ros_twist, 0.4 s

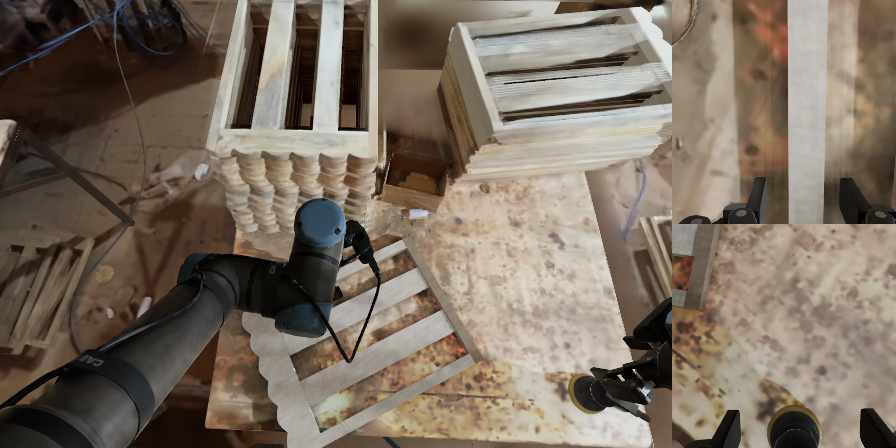R 269 -226 161, 18 13 -97, 62 -79 1, 80. L 426 265 19, 0 0 -100, -89 -46 0, 51. Camera 190 222 835, 41 2 -91, 4 -100 -1

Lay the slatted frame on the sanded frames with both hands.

right_twist: {linear: {x: 0.000, y: 0.000, z: 0.000}, angular: {x: 0.00, y: 0.00, z: 0.00}}
right_gripper: {position: 0.080}
left_twist: {linear: {x: 0.001, y: 0.000, z: -0.001}, angular: {x: 0.00, y: 0.00, z: 0.00}}
left_gripper: {position: 0.048}
